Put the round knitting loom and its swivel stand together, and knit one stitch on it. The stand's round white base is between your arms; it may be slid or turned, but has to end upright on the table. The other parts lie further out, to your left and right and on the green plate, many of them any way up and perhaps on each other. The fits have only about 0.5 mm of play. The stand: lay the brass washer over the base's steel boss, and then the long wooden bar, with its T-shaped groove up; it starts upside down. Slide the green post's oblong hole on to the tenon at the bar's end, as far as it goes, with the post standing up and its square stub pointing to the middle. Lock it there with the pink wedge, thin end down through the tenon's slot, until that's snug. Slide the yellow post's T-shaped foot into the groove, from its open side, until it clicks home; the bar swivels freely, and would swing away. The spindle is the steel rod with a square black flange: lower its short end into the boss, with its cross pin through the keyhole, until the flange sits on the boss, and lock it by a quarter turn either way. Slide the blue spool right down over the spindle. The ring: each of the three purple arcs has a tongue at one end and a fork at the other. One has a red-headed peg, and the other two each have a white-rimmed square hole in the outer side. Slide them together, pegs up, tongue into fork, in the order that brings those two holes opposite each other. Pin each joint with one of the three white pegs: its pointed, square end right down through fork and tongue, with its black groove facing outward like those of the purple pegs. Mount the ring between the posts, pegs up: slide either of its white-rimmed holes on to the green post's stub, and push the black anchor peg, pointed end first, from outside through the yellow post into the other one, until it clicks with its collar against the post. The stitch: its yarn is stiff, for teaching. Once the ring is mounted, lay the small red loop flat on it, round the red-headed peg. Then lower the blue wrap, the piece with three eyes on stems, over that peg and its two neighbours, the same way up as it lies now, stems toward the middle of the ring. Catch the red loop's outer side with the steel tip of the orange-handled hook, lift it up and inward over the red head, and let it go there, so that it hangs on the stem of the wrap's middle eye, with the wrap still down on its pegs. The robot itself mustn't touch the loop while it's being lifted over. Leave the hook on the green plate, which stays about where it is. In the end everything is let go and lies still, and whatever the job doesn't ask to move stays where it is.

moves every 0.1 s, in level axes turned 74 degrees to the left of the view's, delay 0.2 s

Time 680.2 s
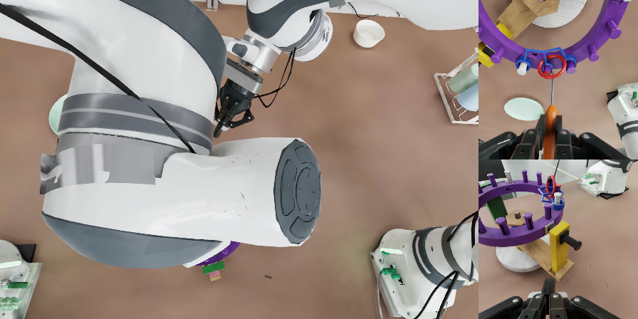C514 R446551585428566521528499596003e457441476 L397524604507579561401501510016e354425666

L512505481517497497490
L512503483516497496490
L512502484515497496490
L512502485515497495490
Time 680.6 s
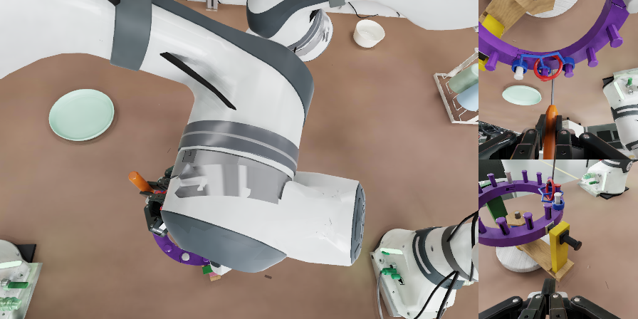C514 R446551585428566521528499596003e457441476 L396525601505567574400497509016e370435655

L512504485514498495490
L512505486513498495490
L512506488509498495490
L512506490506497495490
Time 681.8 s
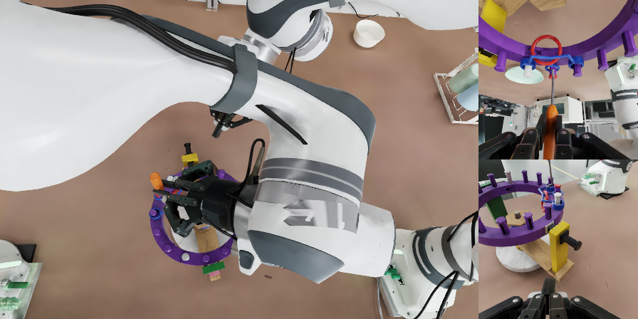C514 R446551585428566521528499596003e457441476 L399525596506550586400500507016e376449640

hold
L500497501
L500496501
L500497502
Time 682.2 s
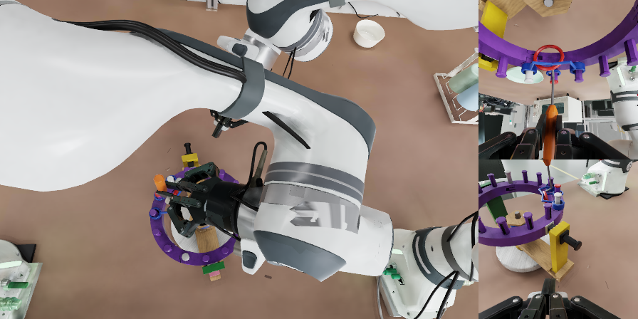C514 R446551585428566521528499596003e457441476 L399527596506549587400500507016e377451639

L501498503
L501499503
L501499503
L501499503
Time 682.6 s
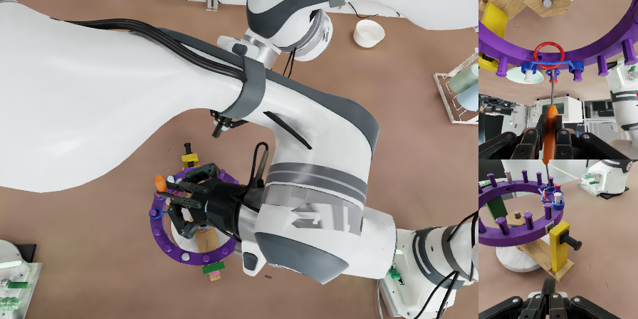C514 R446551585428566521528499596003e457441476 L399526595506549587400500507016e377451639

L500499503
L500499502
L499499502
L499499502
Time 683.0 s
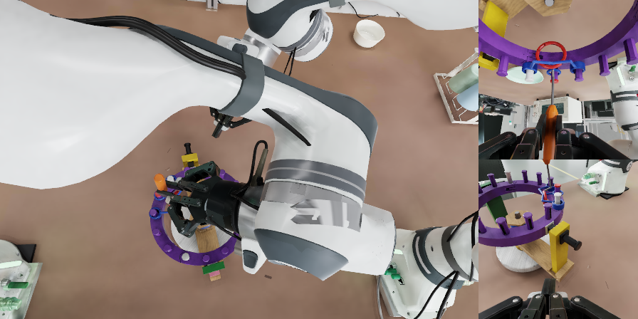C514 R446551585428566521528499596003e457441476 L400526595506549587400500507016e378451639

L499499502
hold
hold
hold
L500502499
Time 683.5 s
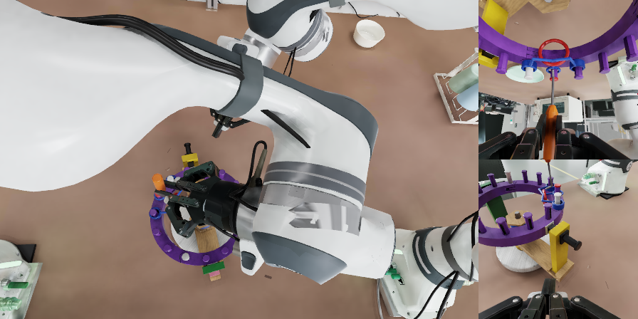C514 R446551585428566521528499596003e457441476 L399525596507549587400501507016e377450639

L501502499
L500502499
hold
hold
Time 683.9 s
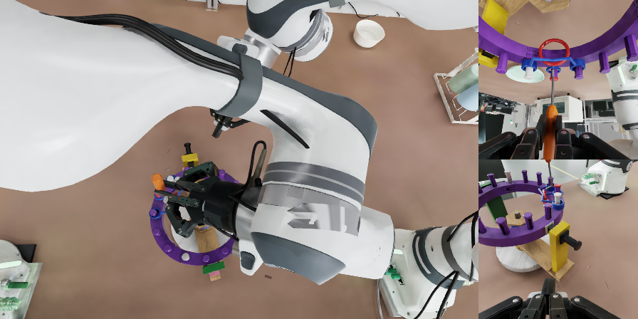C514 R446551585428566521528499596003e457441476 L399526596507549587400501507016e377450640

hold
hold
hold
hold
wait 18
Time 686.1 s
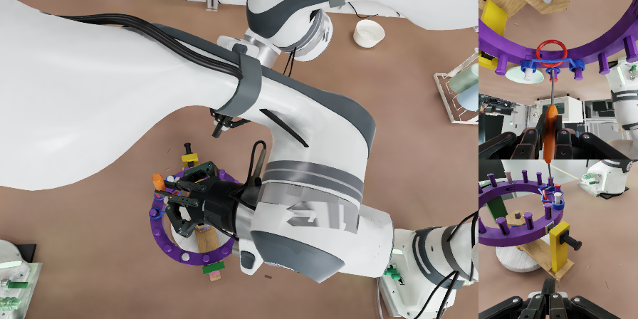C514 R446551585428566521528499596003e457441476 L399526596506549587400500507016e377450640

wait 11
L500485499
L500471499
L513470515492497500490
L525473532485494501490
L539486554475490501490
L547497573469487500490
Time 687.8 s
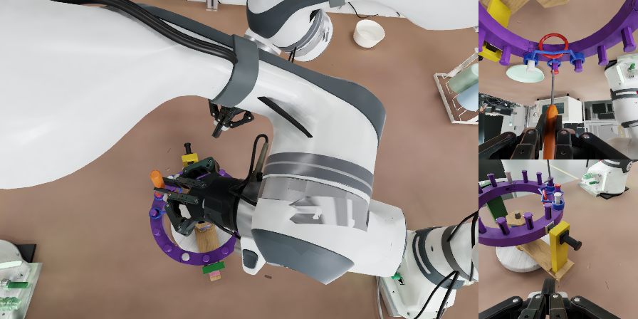C514 R446551585428566521528499596003e457441476 L400521596505553585400501506016e375446644

L547507586466486498490
L543512592466486495490
L536518593467486491490
L531521592468486489490
